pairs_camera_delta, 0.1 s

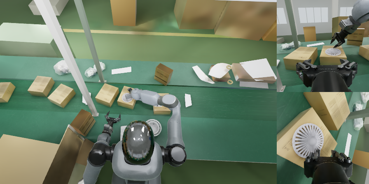R -101 -3 1551, -30 -10 95, -31 -93 -19, 40. L -218 186 1358, 17 -64 75, 98 18 -7, 102. Camera 1410, 1 -55 -83

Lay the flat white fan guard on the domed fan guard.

R: position x=-6 y=+13 z=-9 rotation rx=-0.2 ry=-0.3 rz=-0.2 grip=-1
